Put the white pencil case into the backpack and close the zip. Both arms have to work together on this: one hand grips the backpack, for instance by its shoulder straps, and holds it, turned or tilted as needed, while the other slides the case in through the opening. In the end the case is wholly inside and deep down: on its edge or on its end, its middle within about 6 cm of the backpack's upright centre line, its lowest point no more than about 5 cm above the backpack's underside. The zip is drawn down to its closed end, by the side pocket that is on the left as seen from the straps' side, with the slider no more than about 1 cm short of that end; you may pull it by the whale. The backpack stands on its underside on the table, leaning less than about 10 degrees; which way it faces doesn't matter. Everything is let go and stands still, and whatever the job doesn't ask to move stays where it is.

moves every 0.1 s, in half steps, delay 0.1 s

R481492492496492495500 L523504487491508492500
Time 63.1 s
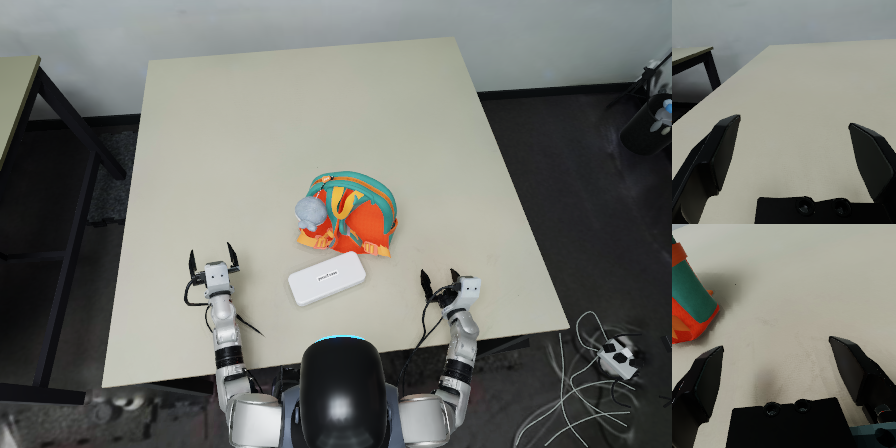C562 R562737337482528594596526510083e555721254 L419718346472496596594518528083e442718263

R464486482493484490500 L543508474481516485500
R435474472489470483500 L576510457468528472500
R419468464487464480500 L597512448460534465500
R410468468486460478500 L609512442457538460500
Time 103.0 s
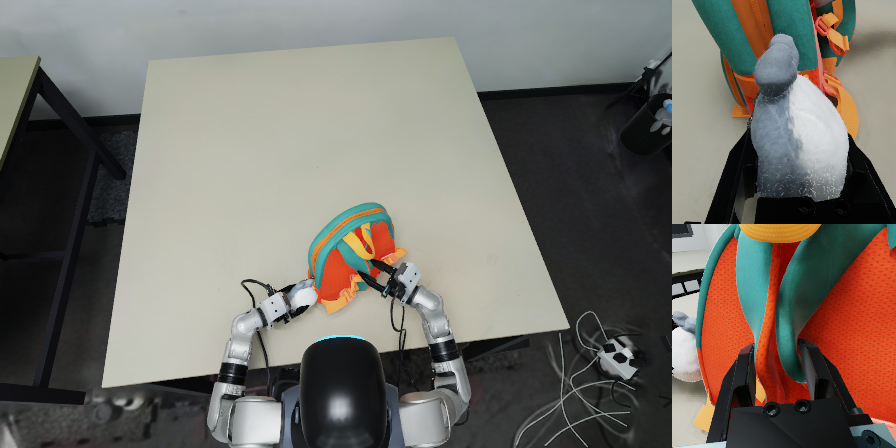C562 R512713330418505556557501582033e557717263 L476729321583524551548517414044e437717255

L496506498
L497506500
L497506500
L497504500
hold
L498502501499500498540
L498504501499500498540
L500498500502500499533
L502492503504500499513
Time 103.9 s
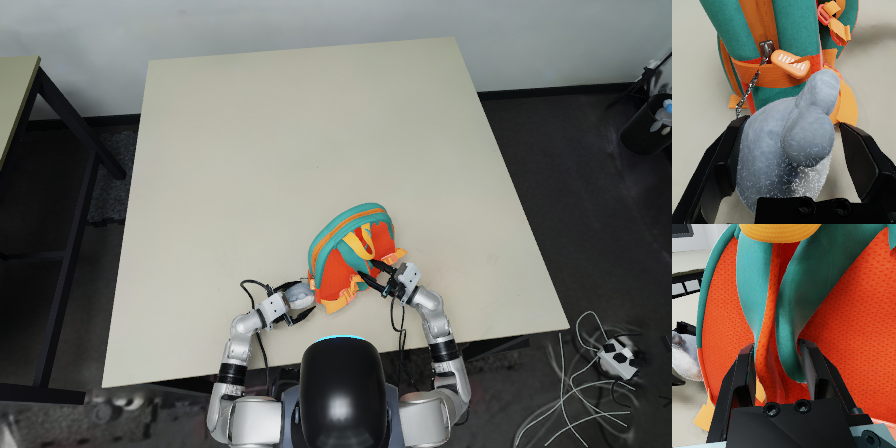C562 R512713330418505556557501582033e557717263 L475731320582526550549513414074e437717254

L505488504506502498500
L507484502506504498500
L507486502506504498500
L507490500
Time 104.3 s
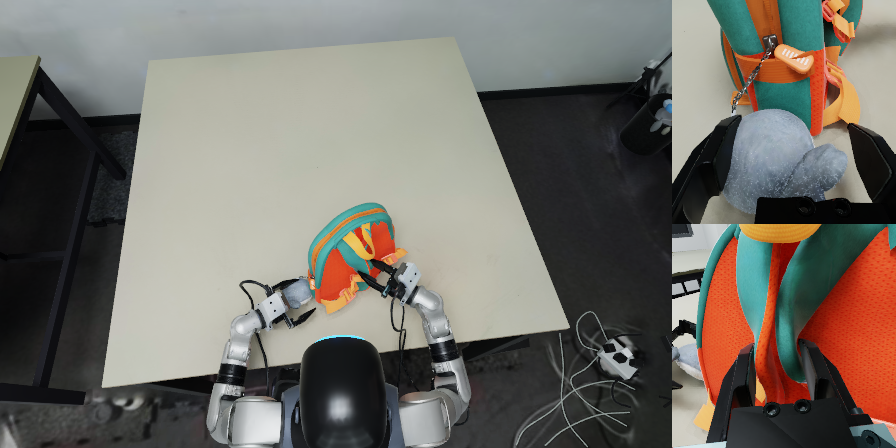C562 R512713330418505556557501582033e557717263 L475731320582526551550514414081e437717254

L506492501
L504494499
L487490490498500497500
L470486480494498495500
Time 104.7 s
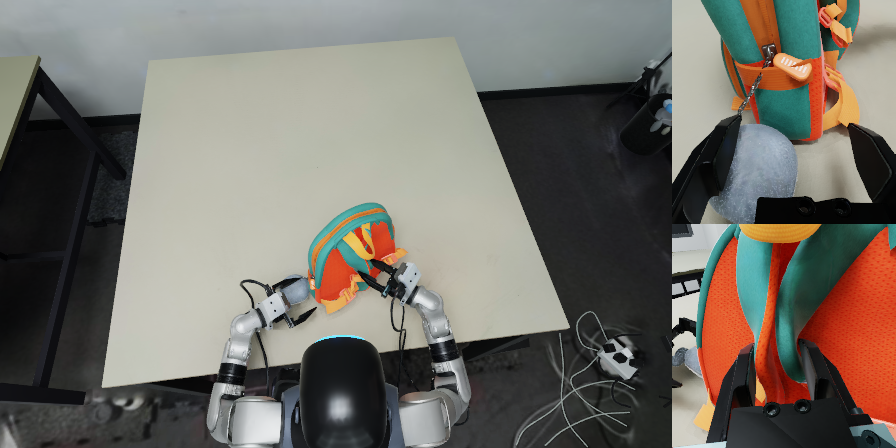C562 R512713330418505556557501582033e557717263 L475730320582525551549515414081e437717254

L448474469490496493500
L438464465488494491500
R500500500500500500520 L444444473487494487500
R500500500500500500520 L455430481488494481500
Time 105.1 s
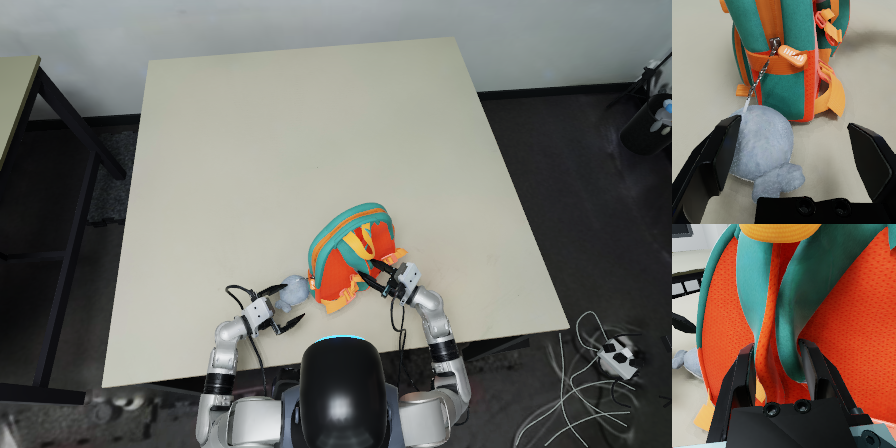C562 R512713330418505557557501582034e557717263 L466726315582525551551508414081e433714249

R500500500500500500517 L470434493491496482500
L478448494492496483500
R527502482500500500506 L488474497494496492500
R554502461500500500506 L492488499
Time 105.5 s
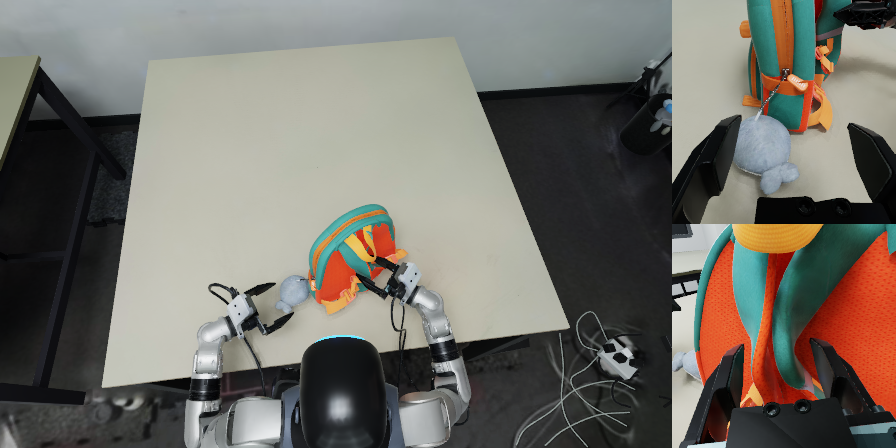C562 R512713330418505557557501582052e558717262 L462716314583520552553500415081e429711247

R569498449500500500508 L494500499
R565490453502498503506 L494502499
R539488472 L494504499
R519490488 L493504500
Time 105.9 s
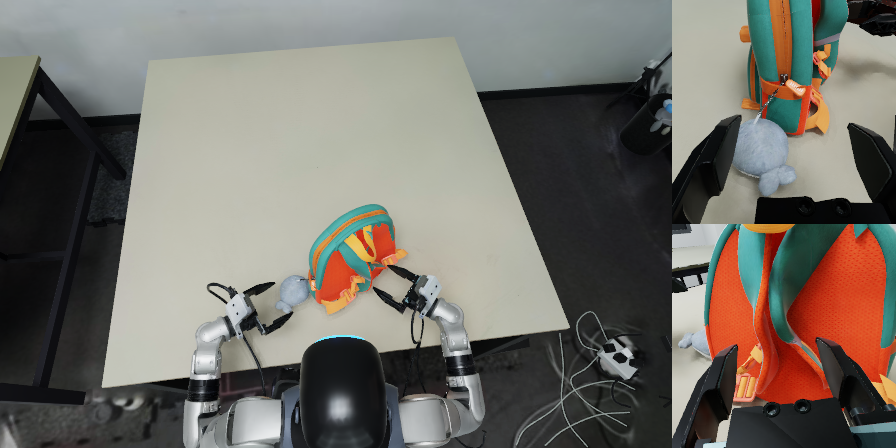C562 R523714323418506557557501582061e562715255 L461715313584519552553499415081e429711247

R505498496 L496502501
R503502498 L496502501
R503504498
R503502498
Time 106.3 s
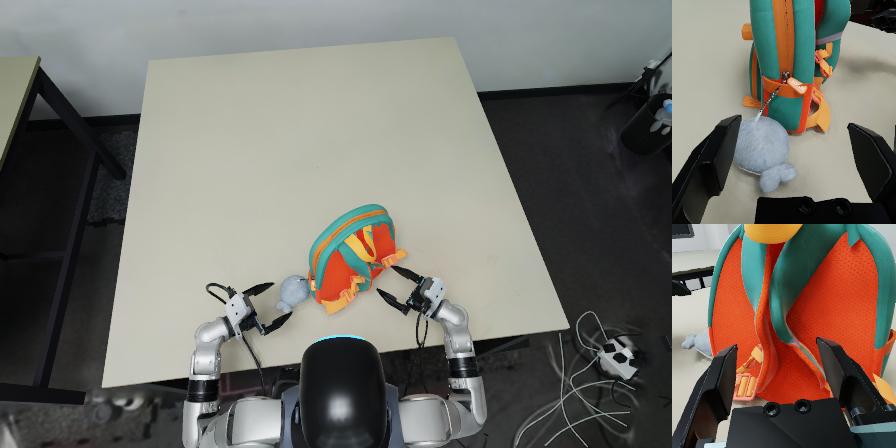C562 R524712322418504557557500582062e563715254 L461715314583520552553498415081e429711247

hold
hold
hold
hold
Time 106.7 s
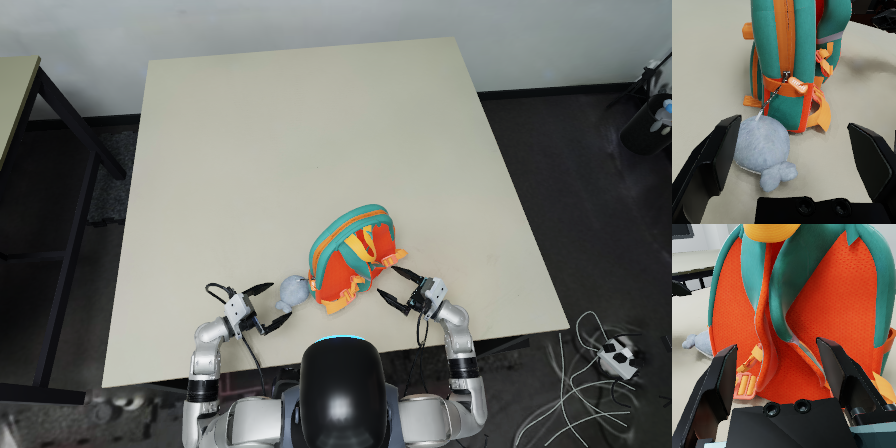C562 R525713322418504557557501582062e563715254 L461715314583520552554498416081e429710247

hold
hold
hold
hold
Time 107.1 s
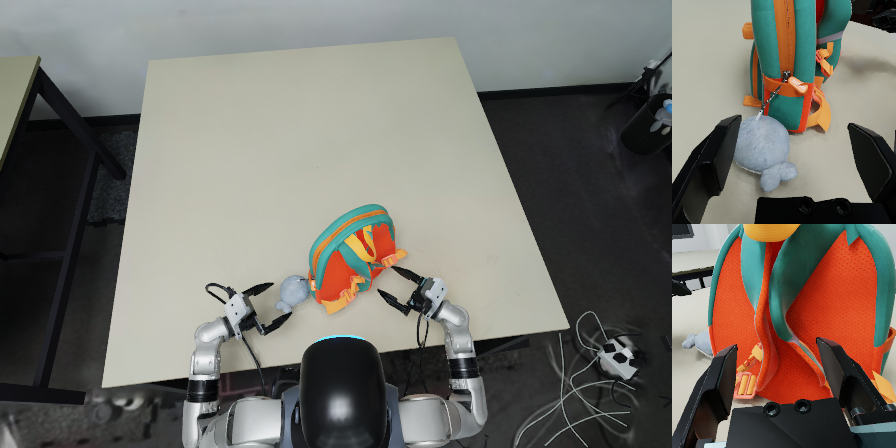C562 R525713322418504557557501582062e563715254 L461715314583520552554498416081e429710247

hold
hold
hold
hold
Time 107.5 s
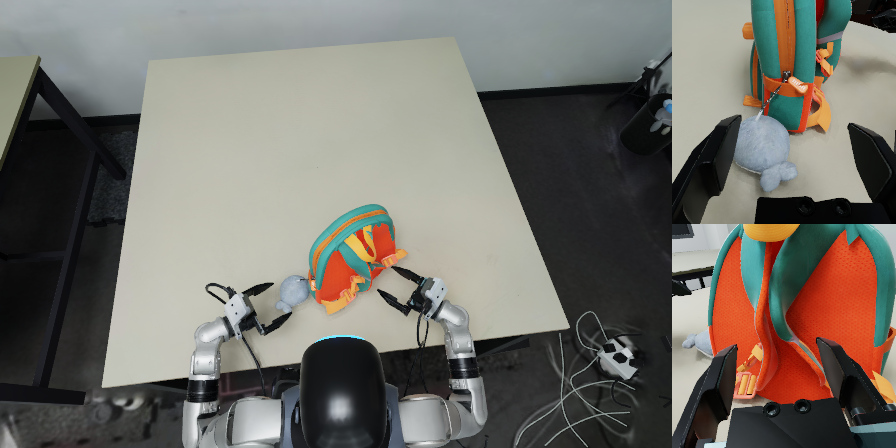C562 R525713322418504557557501582062e563714254 L461715314583520552554498416081e429710247

hold
hold
hold
hold
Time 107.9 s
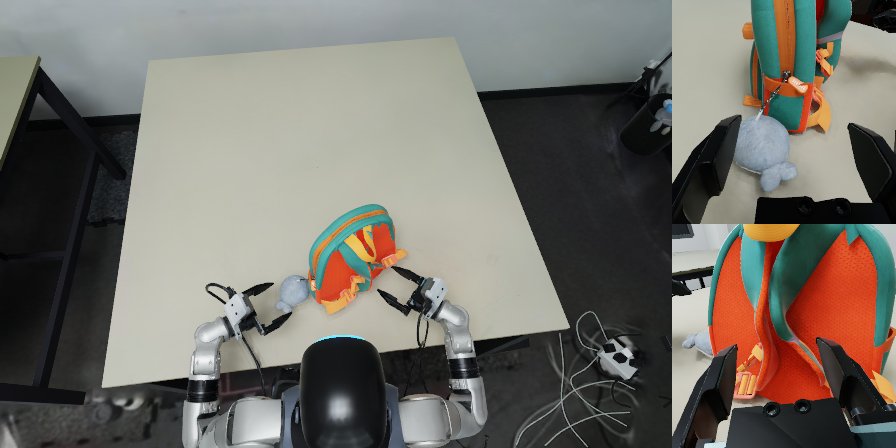C562 R525713322418504557557501582062e563714254 L461715314583520552554498416081e429710247

done
